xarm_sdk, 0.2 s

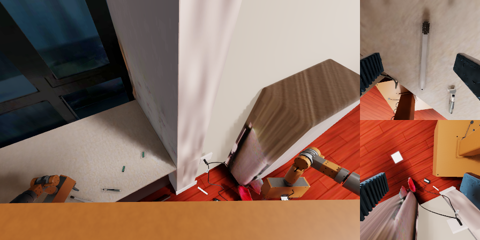R 225 -432 253, -25 0 -97, -1 100 0, 88. L 281 622 76, -1 0 -100, 97 -23 -1, 88. Base. Camera 60 1 1115, 59 0 -81, -1 -100 -1
right.set_servo_cartesian([224.8, -431.7, 252.9, 179.9, -14.2, -179.4])
right.set_gripper_position(850)
left.set_servo_cartesian([281.4, 621.5, 76.4, -179.7, 0.3, 76.7])
left.set_gripper_position(850)
base.move(0.0, 0.0, 0.0)

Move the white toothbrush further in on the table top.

right.set_servo_cartesian([224.8, -431.6, 252.8, 179.9, -14.3, -179.5])
left.set_servo_cartesian([281.5, 620.4, 69.8, -179.7, 0.0, 76.7])
base.move(-0.1, 0.0, 0.0)
